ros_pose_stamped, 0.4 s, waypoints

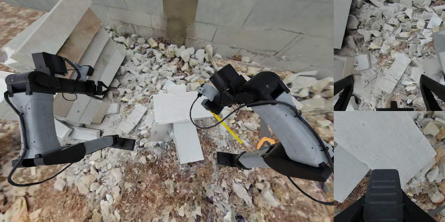R 262 -151 375, 21 17 -96, 85 -52 9, 32. L 279 445 417, 49 -1 -87, 1 -100 1, 98. Camera 47 7 832, 32 11 -94, 13 -99 -7
right_pose: {position: {x: 0.2621, y: -0.1508, z: 0.3751}, orientation: {x: -0.861, y: -0.491, z: -0.132, w: 0.021}}
right_gripper: {position: 0.0320}
left_pose: {position: {x: 0.2791, y: 0.4451, z: 0.4167}, orientation: {x: 0.967, y: 0.009, z: 0.254, w: 0.005}}
left_gripper: {position: 0.0982}

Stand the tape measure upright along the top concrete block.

right_pose: {position: {x: 0.3360, y: -0.1745, z: 0.3974}, orientation: {x: -0.948, y: -0.261, z: -0.158, w: 0.087}}
right_gripper: {position: 0.0000}
left_pose: {position: {x: 0.2790, y: 0.4450, z: 0.4168}, orientation: {x: 0.967, y: 0.009, z: 0.254, w: 0.005}}
